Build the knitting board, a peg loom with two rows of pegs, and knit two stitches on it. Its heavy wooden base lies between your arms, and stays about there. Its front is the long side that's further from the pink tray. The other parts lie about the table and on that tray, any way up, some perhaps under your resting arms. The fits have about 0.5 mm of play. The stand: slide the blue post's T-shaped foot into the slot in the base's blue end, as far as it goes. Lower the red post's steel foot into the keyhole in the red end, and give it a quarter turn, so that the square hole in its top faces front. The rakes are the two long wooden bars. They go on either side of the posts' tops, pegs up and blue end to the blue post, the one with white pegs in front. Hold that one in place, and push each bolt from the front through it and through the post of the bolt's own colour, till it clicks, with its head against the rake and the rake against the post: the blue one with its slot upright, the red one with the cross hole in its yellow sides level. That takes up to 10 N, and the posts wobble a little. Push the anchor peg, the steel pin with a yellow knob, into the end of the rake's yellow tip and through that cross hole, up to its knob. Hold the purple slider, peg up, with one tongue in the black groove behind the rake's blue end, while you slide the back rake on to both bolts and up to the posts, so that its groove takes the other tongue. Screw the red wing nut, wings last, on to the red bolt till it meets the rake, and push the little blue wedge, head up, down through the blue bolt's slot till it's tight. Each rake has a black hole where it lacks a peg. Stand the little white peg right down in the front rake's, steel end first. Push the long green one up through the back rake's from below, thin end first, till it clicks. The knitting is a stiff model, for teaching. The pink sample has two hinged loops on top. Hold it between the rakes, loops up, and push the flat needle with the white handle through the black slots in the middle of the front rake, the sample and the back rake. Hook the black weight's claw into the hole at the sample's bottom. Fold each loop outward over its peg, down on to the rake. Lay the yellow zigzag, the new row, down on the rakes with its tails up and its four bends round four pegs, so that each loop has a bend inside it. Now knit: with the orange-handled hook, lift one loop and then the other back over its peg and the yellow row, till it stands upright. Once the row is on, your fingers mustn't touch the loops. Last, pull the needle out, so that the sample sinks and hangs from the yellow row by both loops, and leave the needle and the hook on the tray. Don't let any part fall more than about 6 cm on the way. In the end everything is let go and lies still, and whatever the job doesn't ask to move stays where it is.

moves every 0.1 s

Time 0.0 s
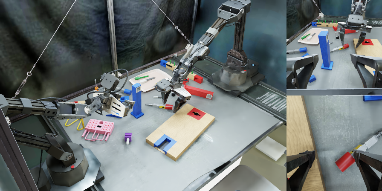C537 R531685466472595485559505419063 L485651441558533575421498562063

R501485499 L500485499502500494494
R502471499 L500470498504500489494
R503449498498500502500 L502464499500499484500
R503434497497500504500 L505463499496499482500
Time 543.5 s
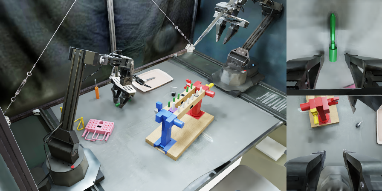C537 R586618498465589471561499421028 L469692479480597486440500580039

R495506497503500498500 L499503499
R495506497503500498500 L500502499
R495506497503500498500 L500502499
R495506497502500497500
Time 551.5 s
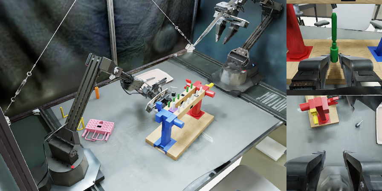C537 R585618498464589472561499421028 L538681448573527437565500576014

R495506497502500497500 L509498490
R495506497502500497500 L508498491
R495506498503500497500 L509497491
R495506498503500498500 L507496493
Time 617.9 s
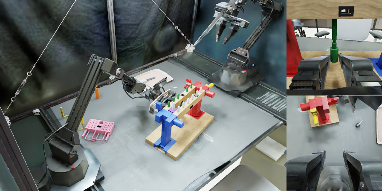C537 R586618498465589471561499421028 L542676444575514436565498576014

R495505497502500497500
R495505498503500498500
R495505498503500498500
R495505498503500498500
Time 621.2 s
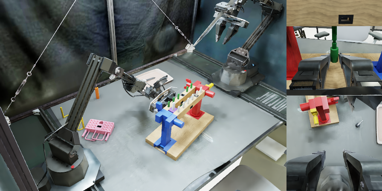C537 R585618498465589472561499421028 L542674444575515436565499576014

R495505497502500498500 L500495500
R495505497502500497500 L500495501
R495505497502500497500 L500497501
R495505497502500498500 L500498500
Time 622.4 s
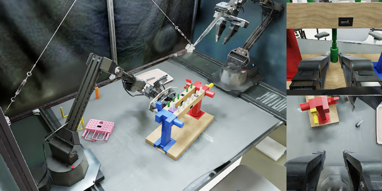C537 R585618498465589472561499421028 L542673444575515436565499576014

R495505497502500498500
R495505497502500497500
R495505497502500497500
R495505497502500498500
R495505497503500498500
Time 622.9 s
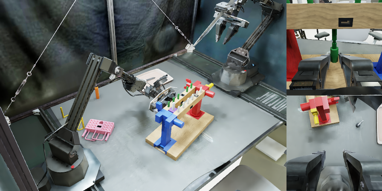C537 R585618498465589471561499421028 L542673444575515436565499576014

R495505497503500498500
R495505497502500498500
R495505497502500497500
R495505498502500498500
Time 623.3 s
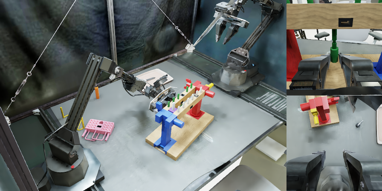C537 R586618498465589471561499421028 L542673444575515436565499576014

R495505498503500498500
R495505498503500498500
R495505497502500498500
R496505497502500497500
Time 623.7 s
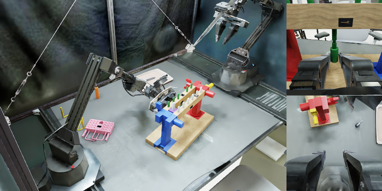C537 R585618498464589472561499421028 L542673444575515436565499576014

R495505498502499497500
R495505497502500498500
R495505498503500498500
R495505497503500498500
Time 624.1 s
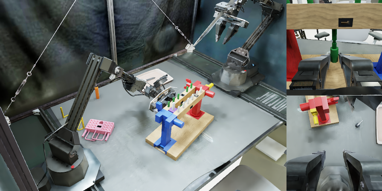C537 R585618498464589471561499421028 L542673444575515436565499576014

R495505497502500497500
R495505497502500497500
R495505497502500497500
R495505497503500498500
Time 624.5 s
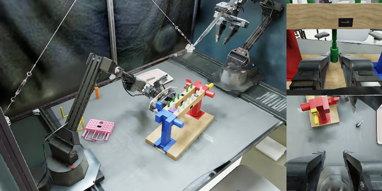C537 R585618498465589471561499421028 L542673444575515436565499576014

R495505498503500498500
R495505497503500498500
R495505497502500497500
R496505497502499497500
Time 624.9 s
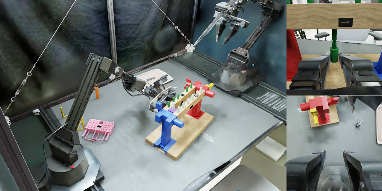C537 R586618498465589471561499421028 L542672444575515436565499576014

R495505497502500497500
R495505498503500498500
R495505498503500498500
R495505497502500498500 L500494501
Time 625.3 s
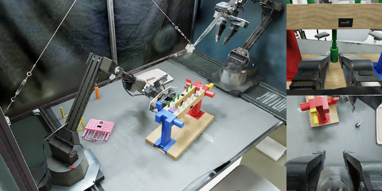C537 R585618498465589471561499421028 L542672444575514436565498576014

R495505497502500497500 L500488500
R495505497502500497500 L500485500
R495505497502500498500 L500486500
R495505498503500498500 L500493499
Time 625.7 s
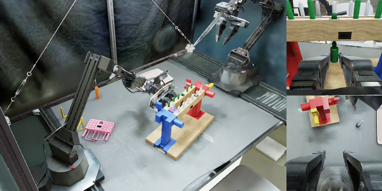C537 R585618498465589471561499421028 L542667444575514436565498576014

R495505498503500498500 L500497500
R495505497502500498500
R495505497502500497500
R496505497502500497500
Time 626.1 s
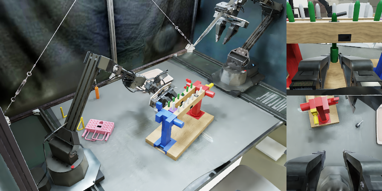C537 R585618498465589471562499421028 L542667444575514436565498576014

R495505497502500498500
R495505497503500498500
R495505497503500498500
R495505497502500497500
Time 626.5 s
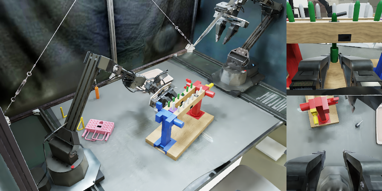C537 R585618498464589471561499421028 L542667444575514436565498576014

R495505497502500497500
R495505498502500497500
R495505498503500498500
R495505498503500498500
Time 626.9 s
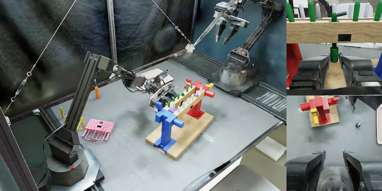C537 R585618498465589471561499421028 L542667444575514436565498576014

R495505497503500498500 L500496499
R496505497502500497500 L500491500
R496505497502500497500 L500487499
R495505497502500497500 L500485500
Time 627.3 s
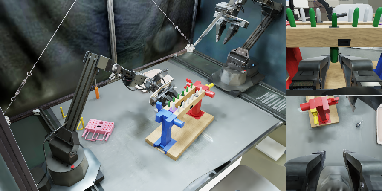C537 R586618498465589471561499421028 L542664444575515436565499576014

R495505498503500498500 L500488500500500498490
R495505498503500498500 L501490500
R495505498503500498500 L501492500
R496505496502500497500 L501490501500500497490
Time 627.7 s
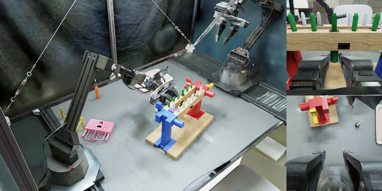C537 R585618498464589472561499421028 L542663444575514436565499576014

R496505497502500497500 L501490501500500497490
R495505497502500497500 L501490501
R495505497502500497500 L501490501
R495505498503500498500 L502491501
R495505498503500498500 L501494501
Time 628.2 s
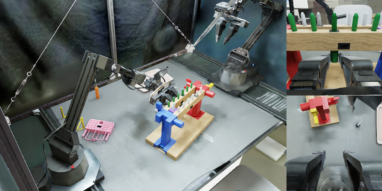C537 R585618498465589471561499421028 L542663444575514435565499576014

R495505497503499498500 L501497500500500499490
R496505497502500497500 L501496500
R496505497502500497500 L501496500
R495505497502500497500 L501496500
R495505497503500498500 L501496500
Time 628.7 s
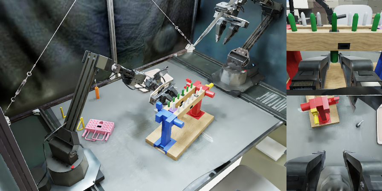C537 R586618498465589471561499421028 L542663444575514435565499576014

R495505498503500498500 L501496500
R495505497503499498500 L501496500
R495505497502499497500 L500496501
R495505497502500497500 L501496500
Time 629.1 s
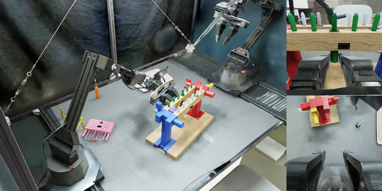C537 R586618498465589471562499421028 L542663444575514435565499576014

R495505497502500497500 L501497500
R495505497503500498500 L501497500
R495505498503500498500 L501497500
R495505498503500498500 L501496500
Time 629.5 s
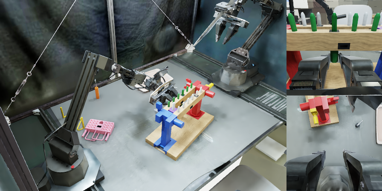C537 R585618498464589472561499421028 L542663444575514435565499576014

R495505497502500497500 L501495500
R495505497502500497500 L501497500
R495505497502500497500 L501497500
R495505498503500498500 L501497500
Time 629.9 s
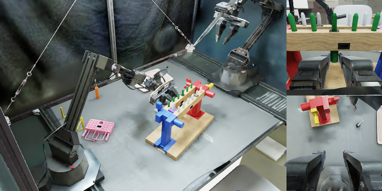C537 R586618498465589471562499421028 L542663444575514435565499576014

R494505498503500498500 L501497501
R495505498503500498500 L500496500
R495505497502500497500 L501496501
R496505497502500497500 L501497501
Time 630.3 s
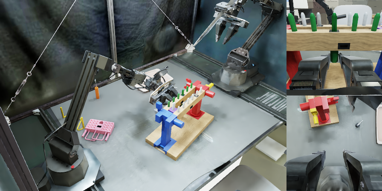C537 R585618498465589471561499421028 L542663444575514435565499576014

R495505497502500497500 L500500501
R495505497503500498500 L500503501
R495505498503500498500 L500503501500500500490
R495505497503500497500 L500504501500500500518
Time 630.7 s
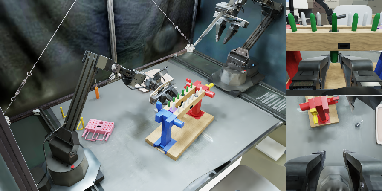C537 R585618498464589472561499421028 L542663444575514435565499576016

R496505497502500497500 L500503501500500500518
R495505497502500498500 L499504500500500501514
R495505497502500498500 L498507500
R495505497502500498500 L498507500
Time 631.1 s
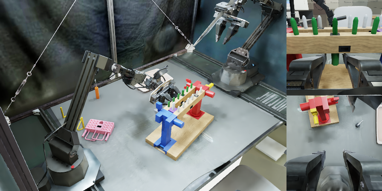C537 R586618498465589471561499421028 L542662444575513435565498576031

R495505497502500497500 L498507500
R495505497502500497500 L499507499
R495505498503500498500 L499507499
R495505498503500498500 L499507499
R495505497503500498500 L499507499
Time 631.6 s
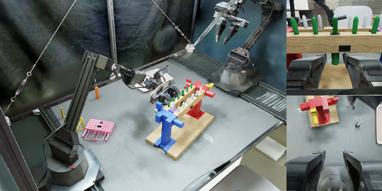C537 R585618498464589472561499421028 L542662444575513436565498576031

R496505497502500497500 L499507499
R496505497502499497500 L499507499
R495505497502500497500 L499507499
R495505498503500498500 L499507499
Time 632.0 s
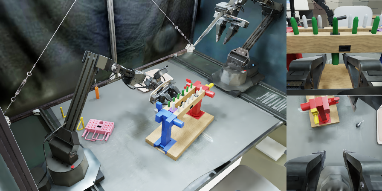C537 R586618498465589471561499421028 L542662444575513436565498576031

R495505498503500498500 L499507499
R495505498503500498500 L499507499
R495505497502500497500 L499507499
R495505497502500497500 L499507499
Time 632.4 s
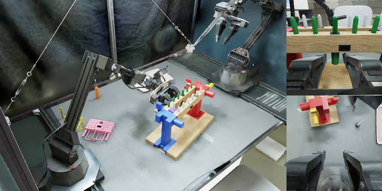C537 R586618498465589471561499421028 L542662444575514436565498576031

R495505497502500497500 L499506499
R495505497503500498500 L499506499
R495505498503500498500 L499506499
R495505497503500498500 L499506499
